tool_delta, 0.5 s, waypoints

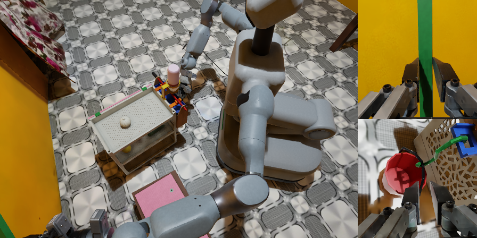R 0 1187 803, -23 71 -67, -81 -52 -27, 15. L -423 616 -21, -100 1 -1, 0 71 70, 17. Camera 1366, 0 87 50, 100 0 0

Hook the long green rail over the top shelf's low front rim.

R500500500499500500501 L543570519480506508483
